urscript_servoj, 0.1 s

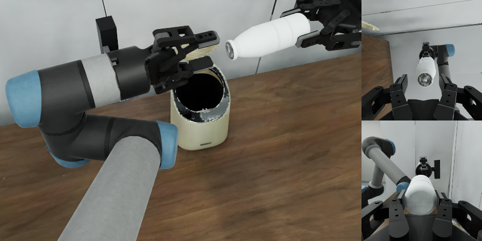R joints -211 -54 56 -1 -40 -180, 580 -226 331, -15 99 0, 99 15 0, 46. L joints -202 -63 99 -208 -150 -79, 570 -63 330, 14 -99 -6, -7 -7 100, 54. Camera 191 76 780, 50 -13 -86, -25 -97 0
servoj([-3.6888, -0.9435, 0.9705, -0.0191, -0.6949, -3.1479]) # right
rq_move(118) # right
servoj([-3.5188, -1.0971, 1.7212, -3.6372, -2.6218, -1.3841]) # left
rq_move(94) # left

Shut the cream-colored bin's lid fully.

servoj([-3.7210, -0.9765, 0.9968, -0.1212, -0.6866, -3.0283]) # right
rq_move(238) # right
servoj([-3.5123, -1.1673, 1.7010, -3.2285, -2.5908, -0.9110]) # left
rq_move(217) # left
